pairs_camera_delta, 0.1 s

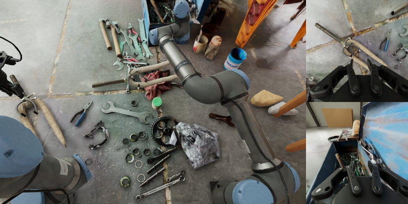R 161 -622 1091, 8 -59 80, 99 11 -2, 53. L -612 -32 786, -3 48 88, 97 22 -8, 48. Camera 880, 4 -47 -88

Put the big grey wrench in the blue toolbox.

R: position x=-1 y=-1 z=-2 rotation rx=+0.2 ry=-0.1 rz=+0.0 grip=+1 | L: position x=+0 y=+0 z=+0 grip=-1
